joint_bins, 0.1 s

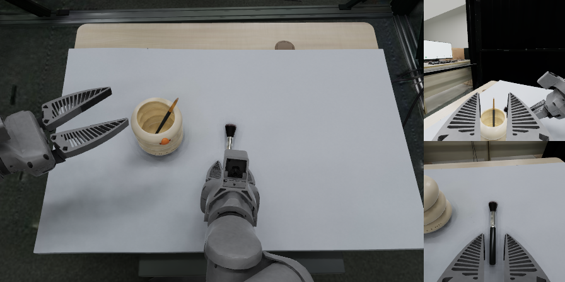R joints -60 14 -22 -115 18 -63 -46, 507 -45 21, 64 -7 -77, -11 -99 0, 42. L joints -13 71 114 -81 -80 -45 -41, 554 167 204, 49 -86 -14, -87 -50 0, 59. Camera 268 15 738, 39 -3 -92, -2 -100 2

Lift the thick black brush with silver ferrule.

128 128 128 129 128 129 128 88 128 128 128 128 128 128 128 127
